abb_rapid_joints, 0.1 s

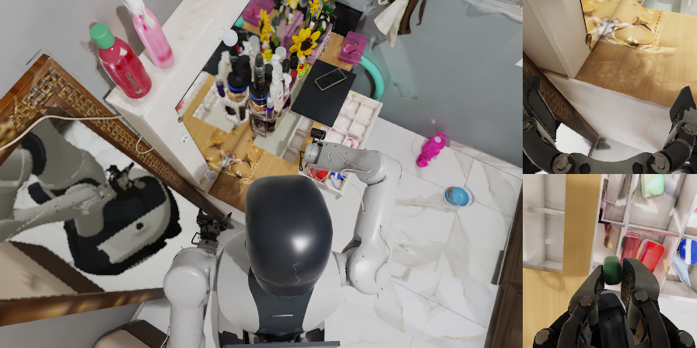R joints 21 -73 -63 -83 88 32 -3, 507 -221 189, 34 -11 -93, -31 -95 0, 17. L joints 139 -82 -90 -114 87 -6 19, 253 239 224, 96 -15 -25, -15 -99 0, 121. Camera 29 34 1449, 30 0 -95, -3 -100 -1
T_ROB_R: MoveAbsJ [21.4,-72.8,-62.9,-82.7,87.5,32.1,-2.7], vmax, fine, tool0;
T_ROB_R: g_MoveTo 17.4;
T_ROB_L: MoveAbsJ [138.6,-82.5,-90.4,-114.4,87.3,-5.6,19.4], vmax, fine, tool0;
T_ROB_L: g_MoveTo 120.6;

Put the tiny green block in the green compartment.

T_ROB_R: MoveAbsJ [21.1,-70.5,-65.0,-79.4,86.1,30.4,0.0], vmax, fine, tool0;
T_ROB_R: g_MoveTo 0.3;
